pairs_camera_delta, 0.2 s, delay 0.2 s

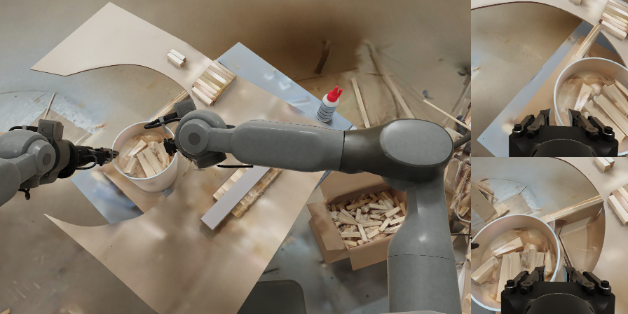R -162 -34 916, -35 3 94, 87 -36 33, 30. L -329 -10 901, 20 -6 98, 98 9 -20, 31. Camera 961, 0 -45 -89

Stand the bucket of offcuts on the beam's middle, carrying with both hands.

R: position x=-2 y=+3 z=+6 rotation rx=+0.1 ry=-0.1 rz=+0.0 | L: position x=+1 y=+5 z=+8 rotation rx=-0.2 ry=+0.0 rz=-0.1 grip=-1
